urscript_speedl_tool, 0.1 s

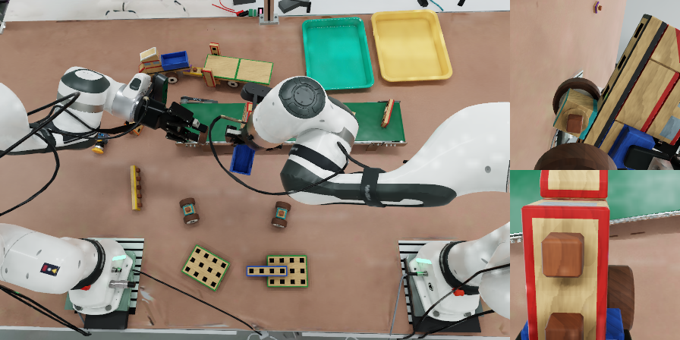R -54 727 309, -31 93 19, 93 34 -11, 53. L -175 741 348, 91 29 -31, 34 -93 15, 52. Camera 1024, -4 95 31, 100 4 0

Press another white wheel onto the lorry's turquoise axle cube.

speedl(in_tool([0.001, -0.002, -0.017, 0.00, 0.00, 0.00]), a=5) # right
rq_move(220) # right
speedl(in_tool([0.001, -0.004, 0.013, -0.05, 0.02, -0.08]), a=5) # left
rq_move(220) # left
